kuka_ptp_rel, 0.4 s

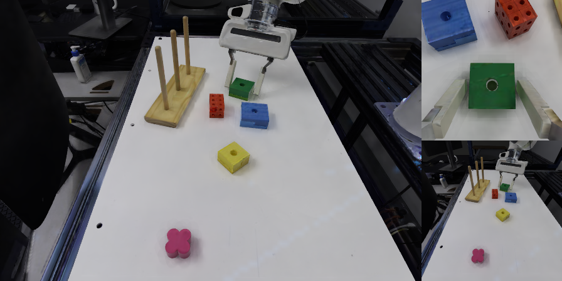R joints -57 25 29 -136 40 149 -86, 452 -151 19, 21 46 -86, 91 -42 0, 74. Camera 563 449 416, -2 -69 -72, -100 1 3

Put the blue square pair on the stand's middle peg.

PTP_REL {A1 -1.38, A2 -5.21, A3 -0.48, A4 -0.90, A5 -0.95, A6 -4.78, A7 0.79}
GRIP(77.2)
